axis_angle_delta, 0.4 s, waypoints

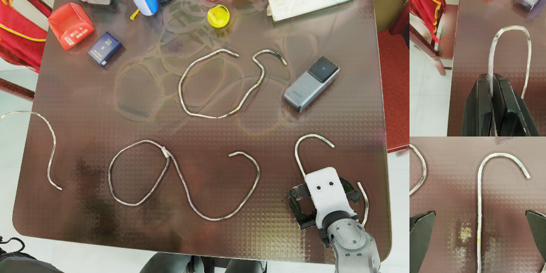R 237 -281 91, 59 25 -77, 38 -93 -1, 81. L 281 428 173, 76 2 -65, 4 -100 2, 4. Camera 179 -209 727, 23 23 -95, 9 -97 -22

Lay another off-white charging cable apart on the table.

right position: 0.0 0.0 0.0; rotation: 0.47 -0.47 -0.75 0.1; gripper: 8.2
left position: 0.0 -0.1 -10.4; rotation: -0.57 -0.69 -0.45 0.3; gripper: 0.0
